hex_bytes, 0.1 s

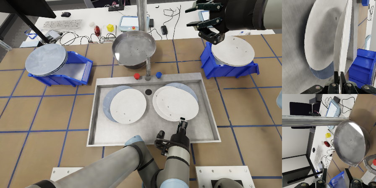R 130 205 324, -45 54 71, 28 84 -46, 31. L 169 560 106, 34 53 78, 8 -84 54, 5. Camera 687, -5 91 41, 100 6 0

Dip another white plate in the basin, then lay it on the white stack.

800800800800800800A64800800800800800800FF3
